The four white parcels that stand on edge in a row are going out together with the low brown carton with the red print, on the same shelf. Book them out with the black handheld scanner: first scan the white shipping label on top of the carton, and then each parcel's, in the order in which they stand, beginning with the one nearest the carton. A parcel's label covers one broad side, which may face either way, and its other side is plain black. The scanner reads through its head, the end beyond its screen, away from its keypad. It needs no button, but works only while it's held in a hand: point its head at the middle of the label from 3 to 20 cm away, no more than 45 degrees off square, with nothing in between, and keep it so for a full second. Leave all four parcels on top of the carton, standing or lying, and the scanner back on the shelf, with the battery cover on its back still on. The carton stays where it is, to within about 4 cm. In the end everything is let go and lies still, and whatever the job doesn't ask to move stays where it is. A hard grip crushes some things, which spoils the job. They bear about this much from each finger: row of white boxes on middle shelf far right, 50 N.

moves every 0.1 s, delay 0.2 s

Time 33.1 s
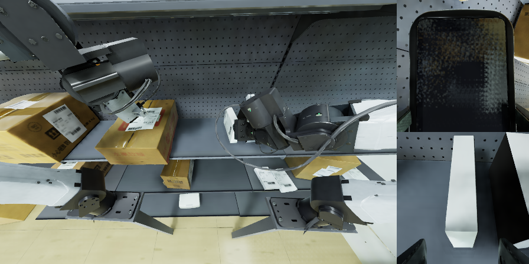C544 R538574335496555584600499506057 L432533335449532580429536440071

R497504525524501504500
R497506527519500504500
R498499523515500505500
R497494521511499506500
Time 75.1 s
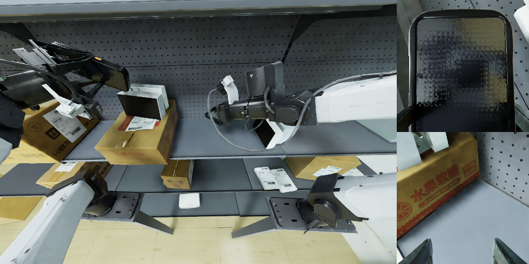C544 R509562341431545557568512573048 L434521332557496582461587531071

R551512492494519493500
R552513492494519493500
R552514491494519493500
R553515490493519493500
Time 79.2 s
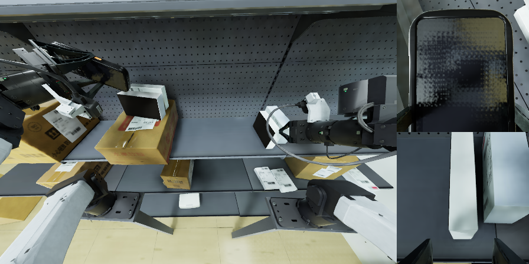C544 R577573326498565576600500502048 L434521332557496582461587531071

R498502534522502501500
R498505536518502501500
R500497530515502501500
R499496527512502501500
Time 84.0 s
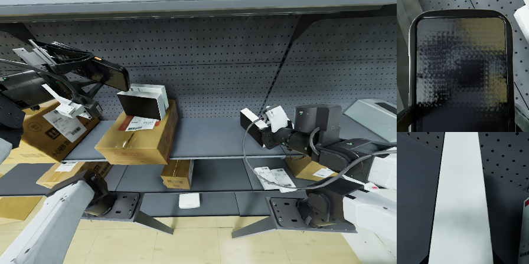C544 R559581337482549585589471536026 L434521332557496582461587531071

R471476502515482484490
R470473504516483485490
R468468504517483486490 L499506508497494498490
R467464505517482486490 L498511517494489495490
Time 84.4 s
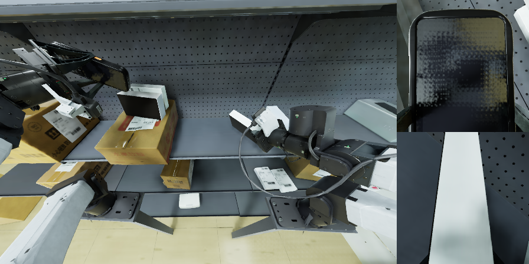C544 R549580334470546583570452552026 L434521332557496582461587531071

R467462505518482487490 L505520522489487491490
R468464504518482487490 L508526523485486489490
R467468502517482487490 L511532520481485492490
R467471501515482487490 L512535518479484495490
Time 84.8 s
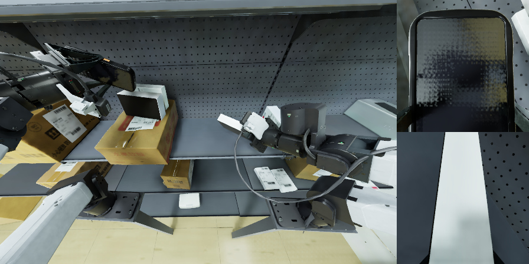C544 R539577333461547579549437561026 L439524336554499584465591523071

R466473500514481487490 L513533509479484505490
R466474499514481487490 L512527502480484513490
R466477497513480486490 L509512496486485519490
R467479496512480486490 L506499493491486522490
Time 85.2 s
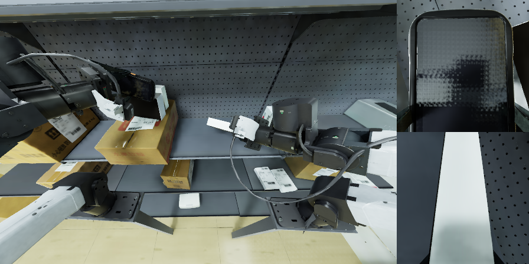C544 R530575331453548574525427563026 L449536338549521585462593499071

R468479496512480486490 L505492495497487524490
R467479496512479487490 L506488497500488525490
R466479495512479487490 L509485499503490524490
R465480495512478487490 L510481501505491523490
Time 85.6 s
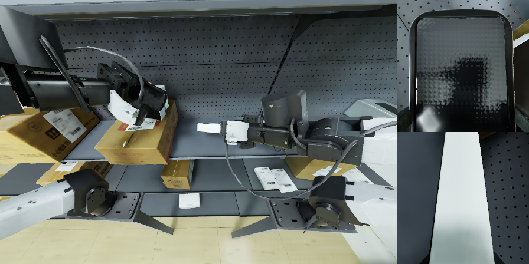C544 R521573329447551567499420560026 L457537335540540583441580490071

R466480494511479488490 L511480501505494517490
R469481495511480489490 L510482501504496511490
R475483496509484492490 L506484500504498505490
R478485497508486494490 L501486500503497502490
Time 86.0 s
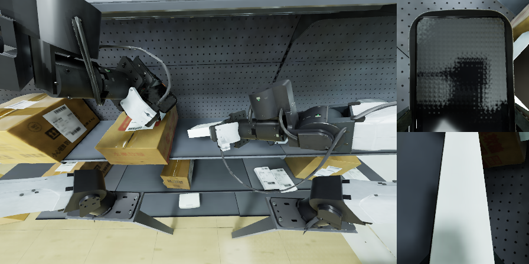C544 R512570327442555560476418552026 L465535334529548583424564490071

R480485497507488495490 L498488500503498500490
R481485497507489496490 L498489500503498499490
R481484498507490498490 L498489500503498497490
R484485499506491499490 L499489500503498497490
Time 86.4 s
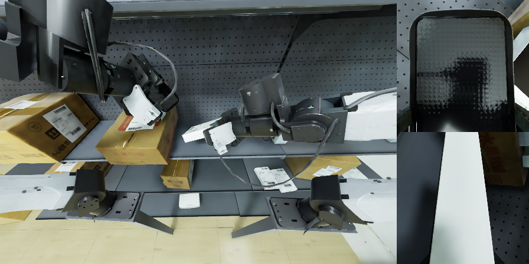C544 R509570326440558556464419546026 L466535334527549583422561489071

R484486500505493499490 L499489500503499497490
R483486501505494500490 L500490500503499497490
R483486501505494501490 L499492500502499497490
R486487502505496502490 L500494500502499497490
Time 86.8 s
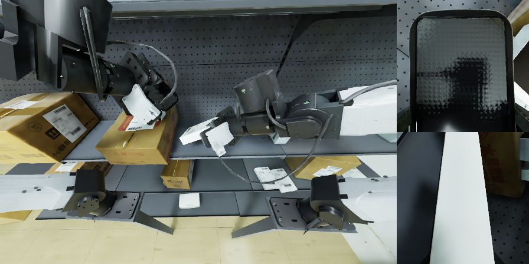C544 R505569325439559553456420540026 L465534334526547584422561489071

R489486502504497503490 L500495500
R490485502504498504490 L501496500
R490484503504498504490 L501497501
R490484503504498504490 L502498501
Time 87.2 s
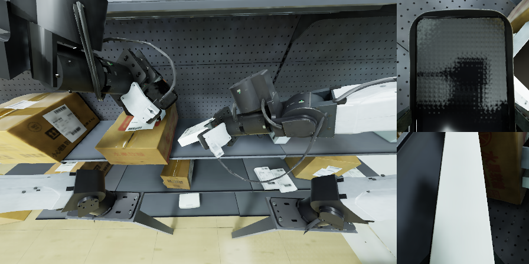C544 R504570325439560552454420539026 L465533334526546585423563489071

R491484503504498504490 L501498501
R492486503503499504490
R494491502502499503490
R496494501
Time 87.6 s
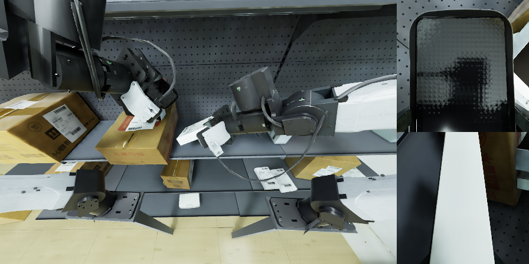C544 R503567325438558552455419537026 L465532334526545585423564490071

R498497500
hold
hold
hold
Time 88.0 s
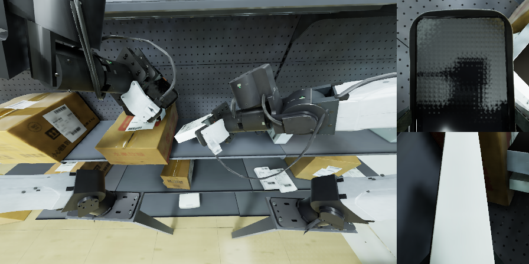C544 R502566326437557553456418535026 L465532334526545585424564490071

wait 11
L500499500500502494490
L499496501501504487490
L494493503503505481490
L491495505504505479490
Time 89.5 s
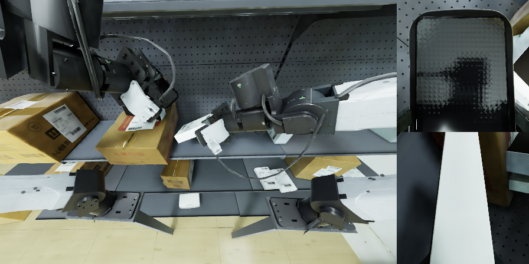C544 R502566326436557552456418535026 L465530334530543585427568491071

R500491499498505504490 L491496506506507478490
R500482497495510508490 L493494506508509478490
R495472493492513512490 L492491507512511478490
R492466492490515515490 L492486506515513478490
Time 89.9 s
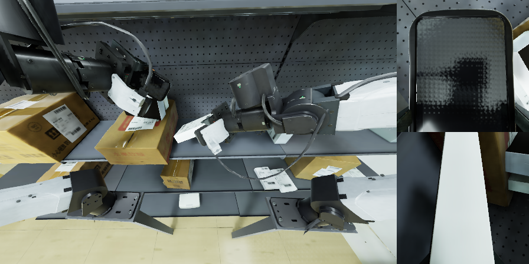C544 R501564325435556552458417537026 L457528336537530588445583495071

R486468492488516516490 L491484505518514479490
R482474493486516515490 L491481503520515480490
R477479496484515515490 L489481500522516482490
R473484498483514514490 L487481498522517485490
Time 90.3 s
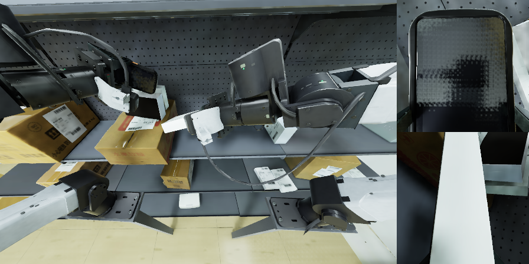C544 R495552321432549554475414545026 L448525339541512591461592505071

R484495502487511509490 L497486495516516490490
R481496503487510509490 L496489494512517492490
R476495504487509511490 L492494495508517493490
R476495504489507510490 L488502498503512494490
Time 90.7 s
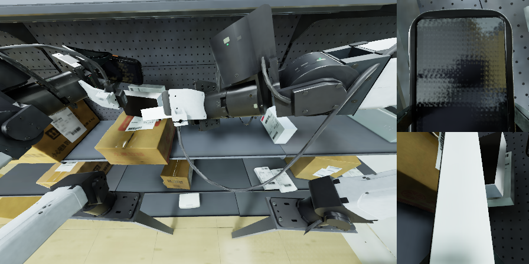C544 R485545319429546554492419559026 L440520341547487587476594526071

R471495504488505511490 L483507500496511493490
R467494506487504513490 L482506497492512492490
R470494505489503512490 L483507498492510493490
R467496507488503513490 L478502498492508495490
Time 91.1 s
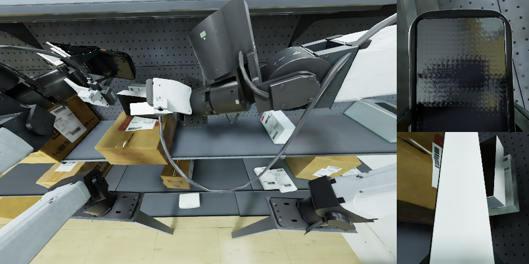C544 R478543319428546553501425566026 L433519341551482584482594531071

R465499509487503514490 L478493495494509499490
R458500514485503516490 L469491498494504498490
R457503518484503516490 L466492504493501496490
R459506519482502517490 L480499503493501494490
